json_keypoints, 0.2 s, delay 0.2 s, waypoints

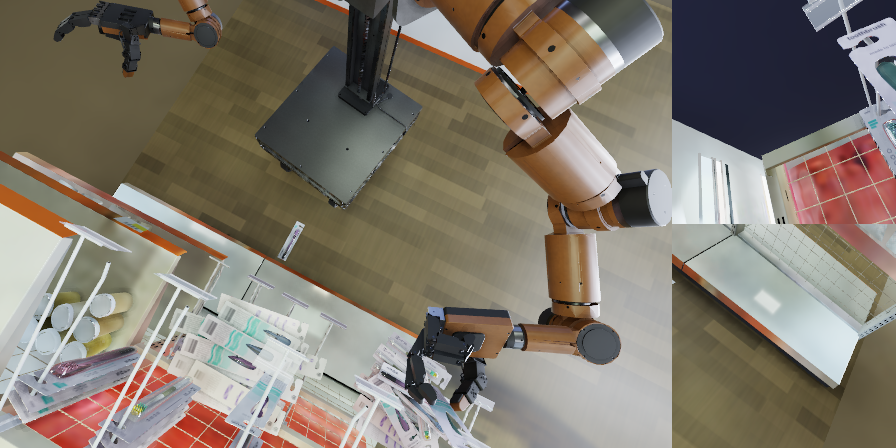R 482 -552 721, 70 13 -71, -14 99 5, 150, tips -94 -46 167, -185 -207 114, -161 -231 111, -37 -90 44, -19 -109 35. L 643 728 986, 85 37 38, 23 -90 37, 45, tips -92 75 148, -110 132 148, -75 137 149, -37 91 42, -19 109 35. Base. Head 24 29. Camera 591 439 1605, -14 -11 -98, -61 79 0
{"right": {"points": [398.9, -567.8, 805.3, 494.2, -635.8, 716.3, 470.7, -467.7, 724.9], "thumb": [-94.1, -45.9, 167.0], "index": [-184.6, -207.2, 114.4], "middle": [-161.0, -231.4, 110.8], "ring": [-37.1, -90.5, 43.6], "little": [-18.8, -108.9, 35.0]}, "left": {"points": [541.1, 683.0, 940.1, 650.2, 698.5, 997.9, 635.1, 757.2, 973.7], "thumb": [-92.1, 74.5, 148.2], "index": [-110.2, 132.1, 148.1], "middle": [-75.0, 137.4, 149.3], "ring": [-37.0, 90.6, 42.0], "little": [-18.5, 109.1, 34.7]}, "base": [0.0, 0.0, 0.000], "head": [0.421, 0.499]}

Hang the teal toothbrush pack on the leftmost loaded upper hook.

{"right": {"points": [399.4, -567.6, 804.6, 494.7, -635.6, 715.6, 471.0, -467.5, 724.3], "thumb": [-94.0, -45.6, 167.1], "index": [-183.5, -206.4, 115.8], "middle": [-160.1, -230.7, 112.0], "ring": [-37.7, -90.8, 42.5], "little": [-19.1, -109.1, 34.4]}, "left": {"points": [536.5, 681.2, 962.9, 647.1, 698.2, 1016.8, 631.6, 755.4, 992.5], "thumb": [-92.0, 73.6, 149.1], "index": [-111.1, 133.1, 147.8], "middle": [-75.4, 137.9, 149.5], "ring": [-37.2, 90.9, 42.1], "little": [-18.8, 109.4, 34.5]}, "base": [-0.1, 0.1, 0.001], "head": [0.418, 0.497]}
